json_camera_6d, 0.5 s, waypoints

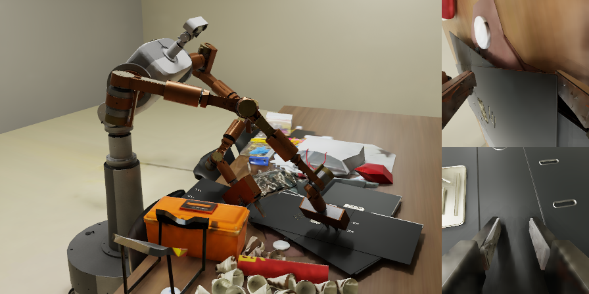R 405 289 1695, 42 53 74, 78 21 -59, 26. L 137 269 1755, 54 81 -22, -51 53 68, 68. Base. Camera 902, 0 -94 -34
{"right": {"position": [0.405, 0.289, 1.695], "rotation": [0.471, -0.821, 0.323, 0.777, 0.211, -0.594], "gripper": 0.026}, "left": {"position": [0.137, 0.269, 1.755], "rotation": [-0.666, 0.253, -0.701, -0.512, 0.528, 0.677], "gripper": 0.068}, "base": [0.000, 0.000, 0.000]}

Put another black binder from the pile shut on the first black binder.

{"right": {"position": [0.404, 0.291, 1.696], "rotation": [0.480, -0.813, 0.328, 0.772, 0.214, -0.599], "gripper": 0.026}, "left": {"position": [0.140, 0.269, 1.753], "rotation": [-0.666, 0.252, -0.702, -0.514, 0.527, 0.677], "gripper": 0.064}, "base": [0.000, 0.000, 0.000]}
